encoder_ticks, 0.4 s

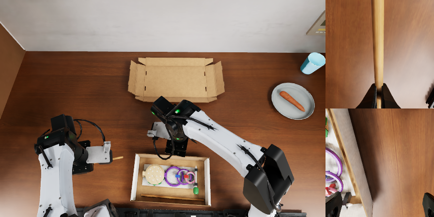R joints 46 112 92 -71 1 -32, 258 12 114, 0 -2 -100, 98 -20 0, 82. L joints 25 74 52 -69 -1 102, 177 328 115, -2 -1 -100, -98 -20 2, 6. Camera 42 55 868, 42 2 -91, 2 -100 -1
2572,3325,3100,1239,2060,1682,82,2331,2887,2645,1259,2038,3207,6

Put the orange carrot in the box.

2483,3360,3196,1220,2062,1627,76,2172,2851,2619,1204,2033,3087,0
